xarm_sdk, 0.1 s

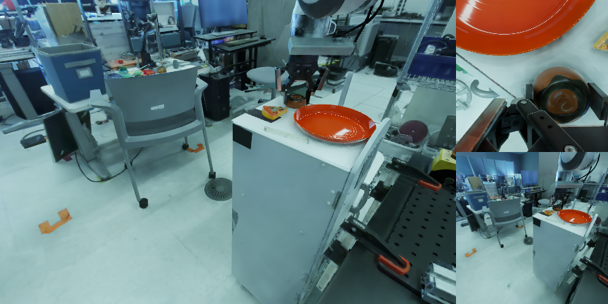R 638 -88 13, 0 0 -100, 67 74 0, 60. Camera 305 466 264, 62 -54 -57, -66 -75 -1
arm.set_servo_cartesian([637.6, -87.8, 13.3, -180.0, 0.1, 137.8])
arm.set_gripper_position(580)

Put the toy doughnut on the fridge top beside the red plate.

arm.set_servo_cartesian([638.1, -87.1, 12.3, -180.0, 0.1, 137.8])
arm.set_gripper_position(763)
